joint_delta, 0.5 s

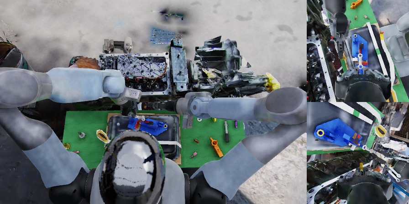R joints -105 -53 47 124 -28 -1 21, 382 3 699, 22 78 -58, -34 62 71, 9. L joints 93 70 -59 -120 -81 16 35, 327 56 694, -6 -23 -97, -97 25 0, 15. Camera -28 -38 1726, 38 1 -92, 6 -100 1

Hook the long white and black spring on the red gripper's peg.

R478499518494504490491491 L522501499502496503480485
